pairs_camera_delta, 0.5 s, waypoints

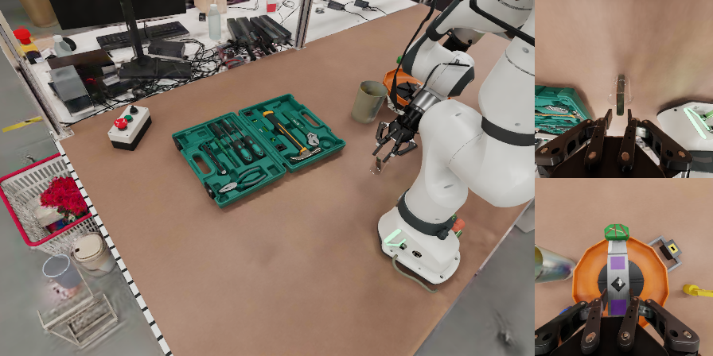R 632 -404 1189, -22 46 86, 80 -42 43, 44. L 364 -72 975, -54 78 32, 64 62 -45, 35. Camera 757, 8 -64 -76

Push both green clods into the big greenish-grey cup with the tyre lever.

R: position x=+2 y=-8 z=-8 rotation rx=+0.2 ry=+0.0 rz=+0.0 grip=-40 | L: position x=-4 y=+6 z=+2 rotation rx=+0.1 ry=+0.1 rz=-0.1 grip=-1
